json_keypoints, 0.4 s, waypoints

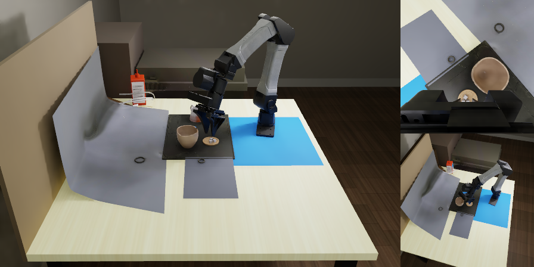R 198 194 53, 23 38 -90, 89 -46 3, 29. Camera 1 1437 723, 16 -87 -47, -98 -19 0
{"arm": {"points": [171.4, 147.6, 160.7, 176.9, 204.9, 52.6, 220.0, 182.5, 53.9]}}

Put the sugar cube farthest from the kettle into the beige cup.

{"arm": {"points": [168.2, 142.7, 153.2, 172.1, 198.0, 44.0, 215.5, 175.1, 45.0]}}
